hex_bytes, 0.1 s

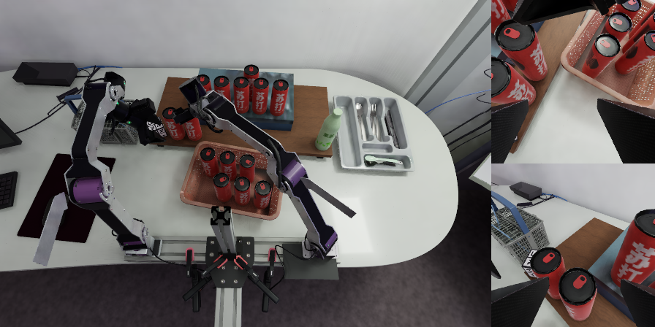R -184 694 590, -43 65 63, 82 -1 57, 73. L -284 715 505, 48 86 17, 33 0 -94, 74. Camera 940, 0 88 47, 100 0 0

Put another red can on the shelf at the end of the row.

8D18B171B82F8497DD2B8800800800800800800298
